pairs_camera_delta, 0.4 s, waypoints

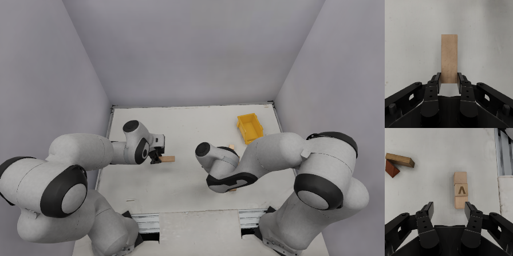R 153 264 1120, 34 54 77, 3 81 -58, 54. L -179 160 1135, 22 51 83, 3 84 -53, 28. Camera 1168, 1 -55 -84

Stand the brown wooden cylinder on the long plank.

R: position x=+37 y=-62 z=+11 rotation rx=-4.8 ry=-2.6 rz=+3.1 grip=+1 | L: position x=+24 y=+9 z=-1 grip=-28
